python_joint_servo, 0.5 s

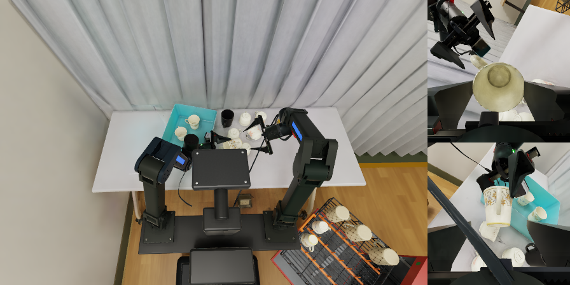R joints -6 109 77 -69 -57 48, 327 -132 242, -1 83 -55, 87 28 41, 80. L joints -26 113 36 63 50 -104, 317 -46 200, 25 -96 -16, -43 4 -90, 64. Camera -84 23 993, 47 0 -88, 0 -100 0
right.servo_j([-0.111, 1.907, 1.339, -1.202, -0.996, 0.841])
right.gripper.move(0.080)
left.servo_j([-0.450, 1.976, 0.625, 1.106, 0.881, -1.814])
left.gripper.move(0.064)

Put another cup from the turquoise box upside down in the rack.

right.servo_j([-0.107, 1.904, 1.343, -1.179, -0.987, 0.851])
right.gripper.move(0.081)
left.servo_j([-0.450, 1.969, 0.626, 1.150, 0.898, -1.811])
left.gripper.move(0.023)
